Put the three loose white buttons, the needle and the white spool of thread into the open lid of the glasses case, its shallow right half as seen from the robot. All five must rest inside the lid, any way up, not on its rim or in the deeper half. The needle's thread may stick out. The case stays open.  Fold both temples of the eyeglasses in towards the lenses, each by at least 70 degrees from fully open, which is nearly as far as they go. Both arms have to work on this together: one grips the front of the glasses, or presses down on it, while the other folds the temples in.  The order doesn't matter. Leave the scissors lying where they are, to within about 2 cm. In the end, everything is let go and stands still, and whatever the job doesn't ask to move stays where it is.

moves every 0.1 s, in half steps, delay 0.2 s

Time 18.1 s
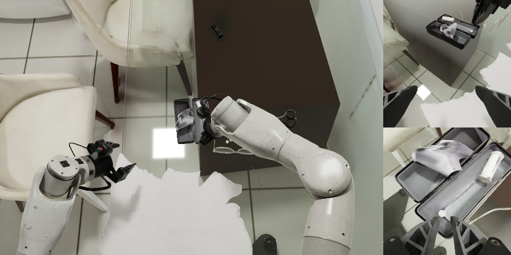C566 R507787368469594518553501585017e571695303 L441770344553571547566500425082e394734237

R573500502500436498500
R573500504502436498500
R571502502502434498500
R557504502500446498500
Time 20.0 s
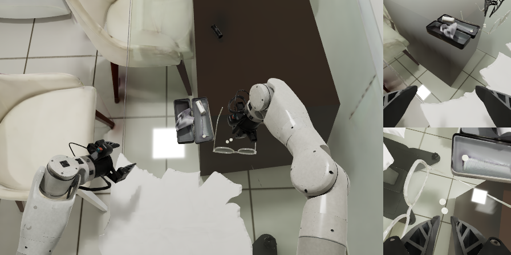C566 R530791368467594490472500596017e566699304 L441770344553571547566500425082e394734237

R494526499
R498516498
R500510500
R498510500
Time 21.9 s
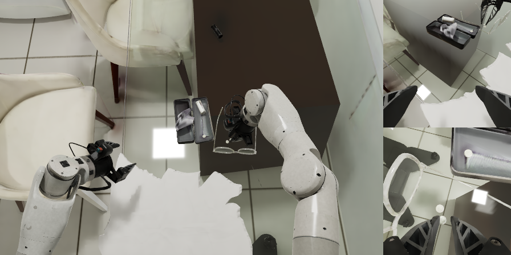C566 R528797368467594490472500596018e563704304 L441770344553570547566500425082e394734237

R500502498500500500490
R500502498500500500490
R500502498500500500494
R502500500
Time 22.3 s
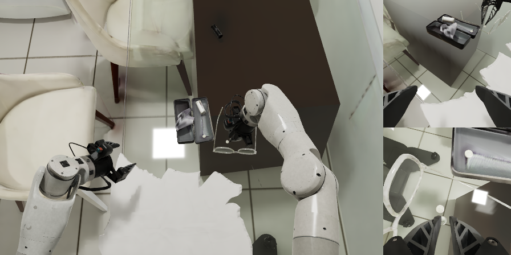C566 R528797368467594490472500596010e563703304 L441770344553570547566500425082e394734237

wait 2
R502488500
R502476500
R503466504
R501462506
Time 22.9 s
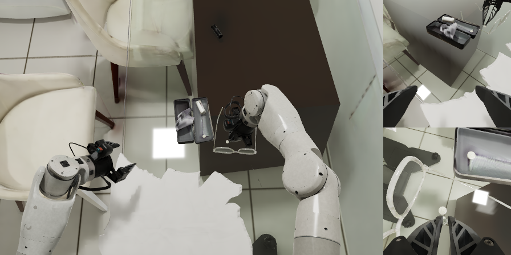C566 R528795367467594490472501596010e564702304 L441770344553570547566500425082e394734237

R501476504
R500488502
R500494502
R501494504
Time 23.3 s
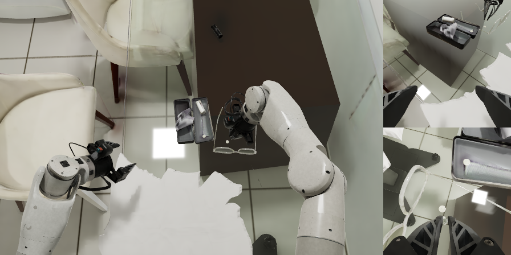C566 R528791367467594490472501596010e566699304 L441770344553570547566500425082e394734237

R501494504
R501494504
R501496504
hold
hold
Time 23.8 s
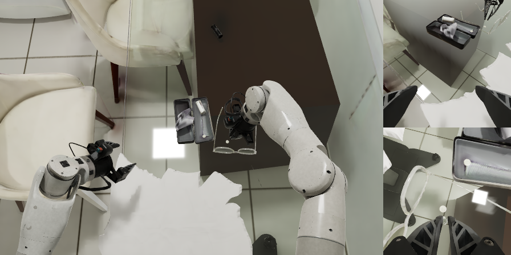C566 R528791368467594490472500596010e566698304 L441770344553570547566500425082e394734237

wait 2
R494494501500504500500
R490488501500510500500
R475480508502528502500
R463476509502544502500
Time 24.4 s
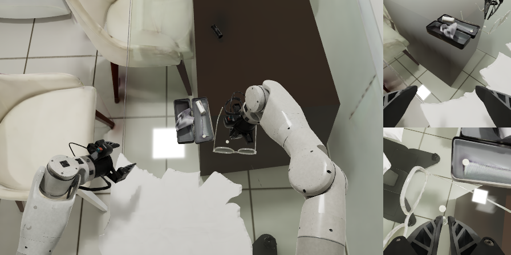C566 R527790368467594491475501597010e567697304 L441770344553570547566500425082e394734237

R443482508500556502500
R431490512500568500500
R427494510498568500500
R427496510498566502500e496532501
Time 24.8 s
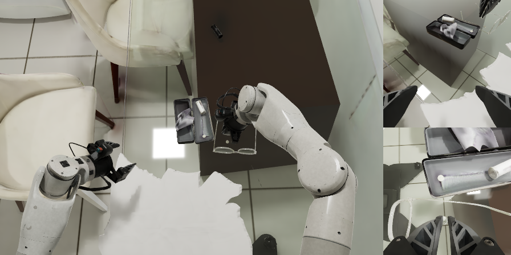C566 R517787371467594507520499598010e570694303 L441770344553570547566500425082e394734237

R436500507500554502500e492540501
R445500500499542504500
R467516498498524502500
R481534497498510502500
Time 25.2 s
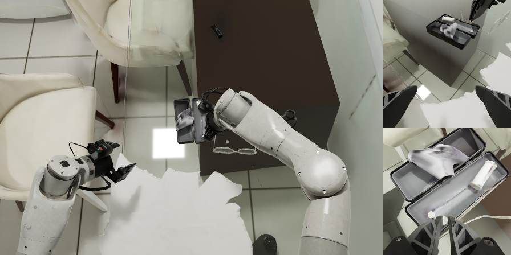C566 R507786374472594519556499583010e568698303 L441770344553570547566500425082e394734237

R496534501
R500524500e488498502
R500512500e492492503
R506504503
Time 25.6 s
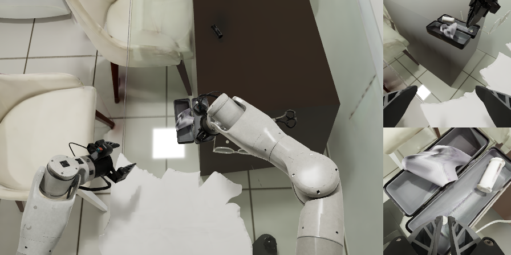C566 R502791373472594520562502578010e566702303 L441770344553570547566500425082e394734237

R505500503
hold
hold
hold
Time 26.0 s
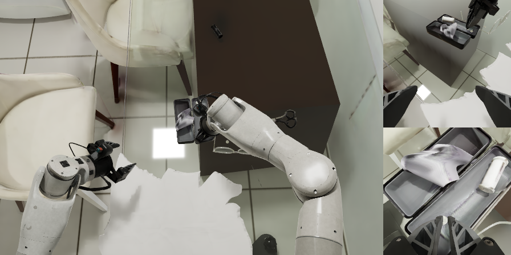C566 R503792373473594521562501578010e565702304 L441770344553570547566500425082e394734237

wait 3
R500500500502500500509
R500500500502500500509
R500500498500500500506
hold
hold
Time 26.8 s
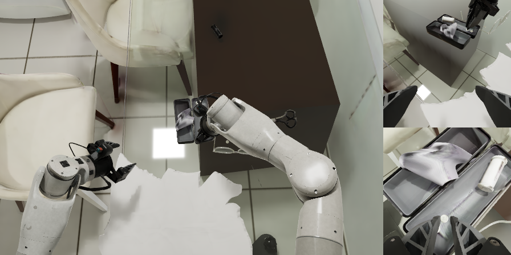C566 R503792373473594521562500578017e565701304 L441770344553570547566500425082e394734237

hold
R500488500
R500478500500498500500
R510472499500488500505
R520472495500478500505
R539486493500462498500
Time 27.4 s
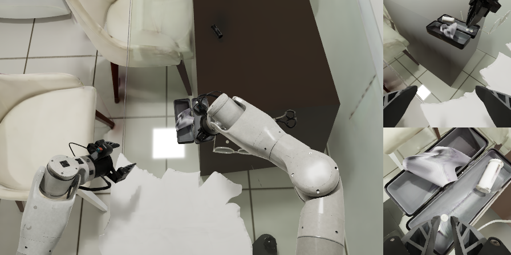C566 R503788373472594520559501581019e566699304 L441770344553570547566500425082e394734237

R551498489500450498500e512468498
R567504489502442498500
R571504488502438498500
R571504486499438496500
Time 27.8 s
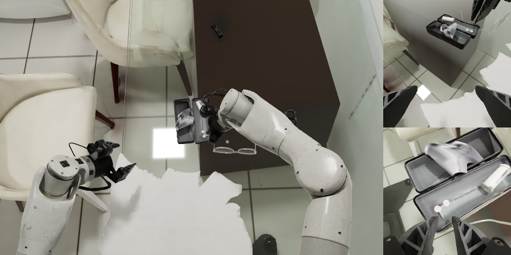C566 R511786370465593509526500597021e569694303 L441770344553570547566500425082e394734237

R567504487499440496500
R553504493502452498500
R541506492502464498500
R525510494500478498500
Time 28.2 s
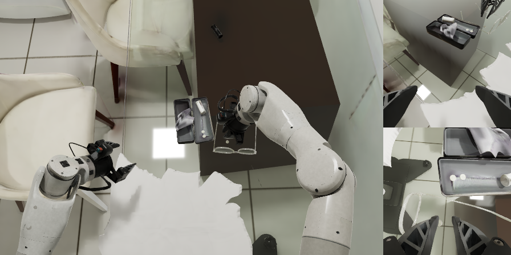C566 R524787367466594494482500598021e569693303 L441770344553570547566500425082e394734237

R514516496500490498500
R506512497
R502506498
hold
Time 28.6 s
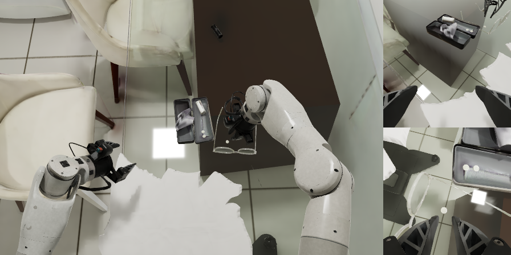C566 R527788366467594491472500596021e568695303 L441770344553570547566500425082e394734237

hold
R492516497
R485528496
R485536494
R489536495
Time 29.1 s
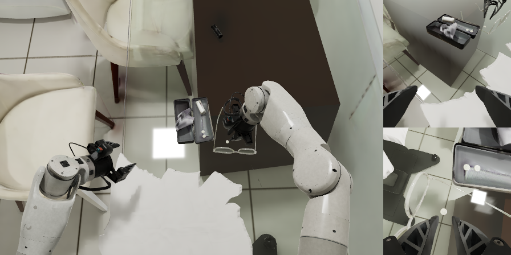C566 R526791366467594491472500596021e567697304 L441770344553570547566500425082e394734237

R495528497
R500518498
R502510500
R500508500
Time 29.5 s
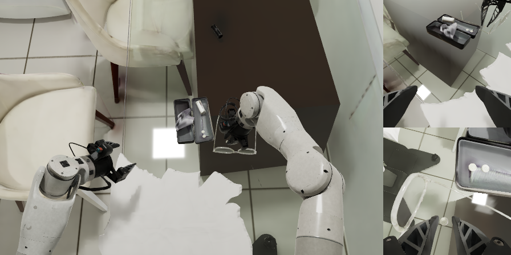C566 R524796366467594491472500596021e565700304 L441770344553570547566500425082e394734237

R500506500500500500486
R500504500500500500486
R500504498500500500493
R500504498
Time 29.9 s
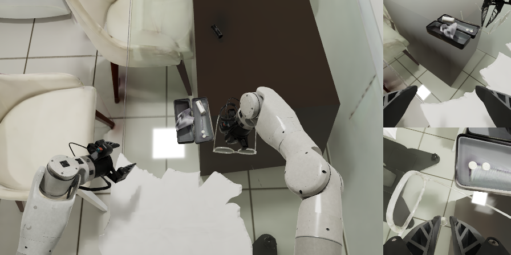C566 R524797366467594491472500596009e565701304 L441770344553570547566500425082e394734237

R500504498
R502504498
R502492498
R502480498
R500470500
R502466502
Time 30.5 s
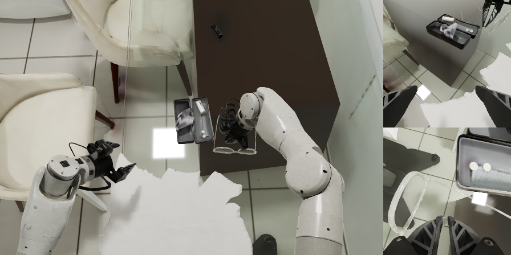C566 R524796365467594491472500596009e565700304 L441770344553570547566500425082e394734237

R500478502
R500490502
hold
hold
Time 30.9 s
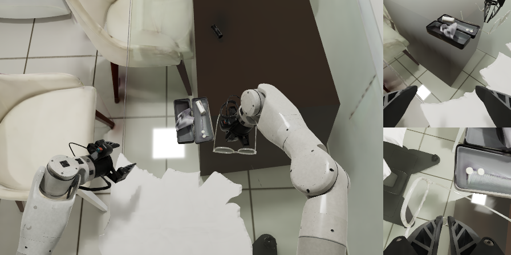C566 R525792366467594491472500596009e567697304 L441770344553570547566500425082e394734237

R489492506498506502500
R479488511499510504500
R445482526499528508500
R419480540500544512500
R409480543500544514500
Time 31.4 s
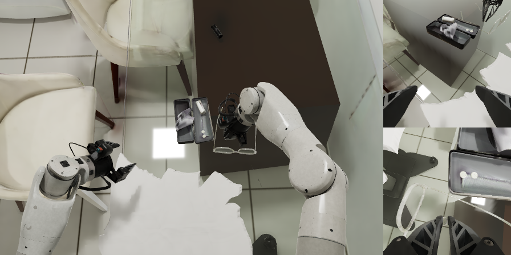C566 R520790368464593494484500599009e564697304 L441770344553570547566500425082e394734237

R417482540500544514500
R445502526499528510500
R473524512499512506500
R493530505
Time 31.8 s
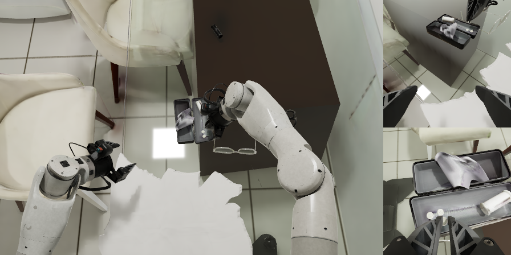C566 R504787376456590506512500599009e559700304 L441770344553570547566500425082e394734237

R496522501
R498508502
hold
hold
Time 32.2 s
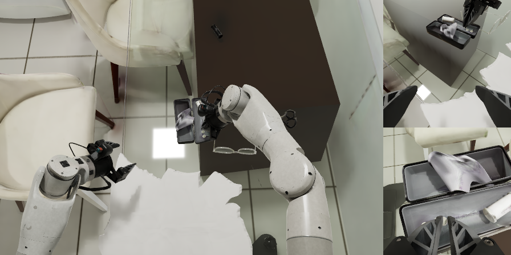C566 R503792376455589506515500599009e556704304 L441770344553570547566500425082e394734237

hold
hold
R498500500500500500509
R498500500500500500509
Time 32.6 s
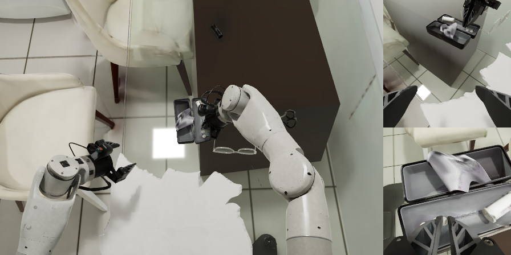C566 R503792377455589506515500599009e556704304 L441770344553570547566500425082e394734237

R498500500500500500506
hold
hold
hold
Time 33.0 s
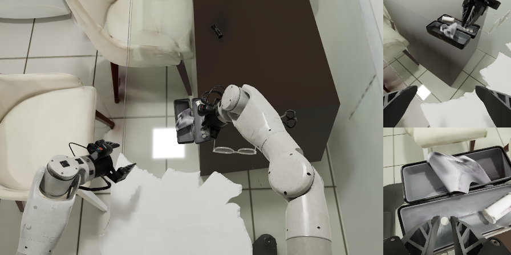C566 R503792377455589507515500599017e556704304 L441770344553570547566500425082e394734237

R502486498
R502472498
R522446483502514500500
R537432464502528500500
R559428433500540502500
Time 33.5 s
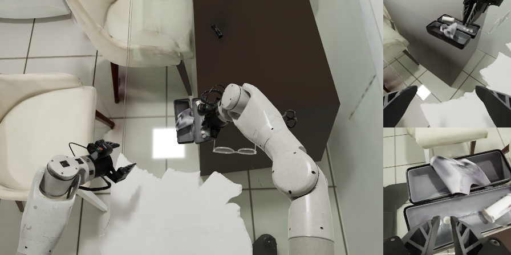C566 R504787375456589509520500598017e565699302 L441770344553570547566500425082e394734237

R566438412500548502500
R577466400500548500500
R576484394500546502500e626524408
R582496394498548502500e611534398
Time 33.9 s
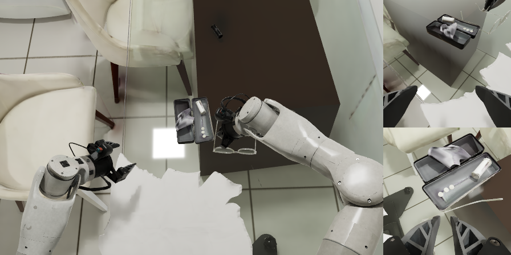C566 R520776361462589525553499585017e593691291 L441770344553570547566500425082e394734237

R582500394498550502500
R581516398500550500500
R579532400500552500500
R569550414498546500500
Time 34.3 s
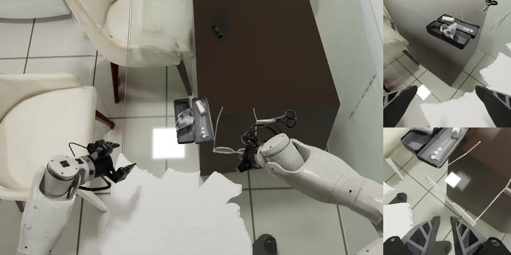C566 R539776341474589538582499558017e612695272 L441770344553570547566500425082e394734237

R556562426496538501500
R536552451496524501500
R518538471498512500500
R509518491
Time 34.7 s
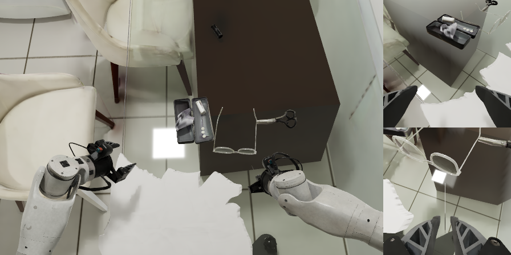C566 R550786327485589543594500533017e619698260 L441770344553570547566500425082e394734237

R505508493
hold
hold
hold
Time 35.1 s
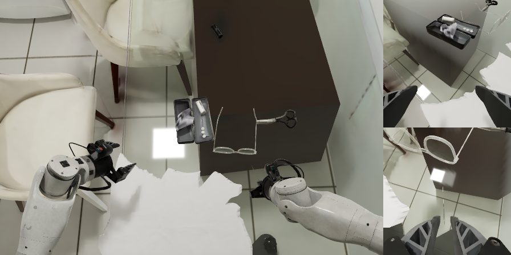C566 R551789326486589544595500531017e619699259 L441770344553570547566500425082e394734237

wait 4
R497514506500494500500
R494526515500490500500
R494536513498492498500
R495538511498494498500
R497526505
R500516500
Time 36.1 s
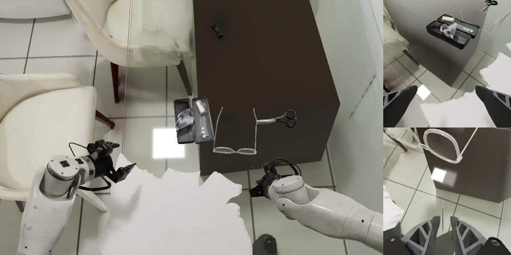C566 R550795329484589543593500536017e618700262 L441770344553570547566500425082e394734237

R498510498
R498510498
R498506498
R499506496
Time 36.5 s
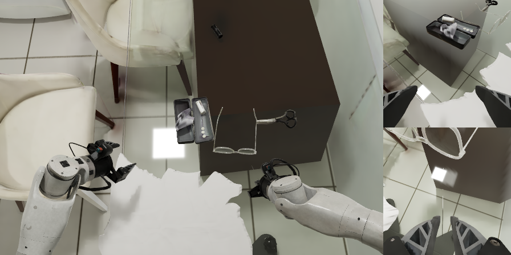C566 R550797329484589543593499536017e617701264 L441770344553570547566500425082e394734237

R499504496
R499504496
R499506496
R499506496
R499504496
R499504496
R499506496
R499504496
R499504496
R499504496
R499504496
R499504496
R499502496
R499502496498500500483
R499502496498500500483
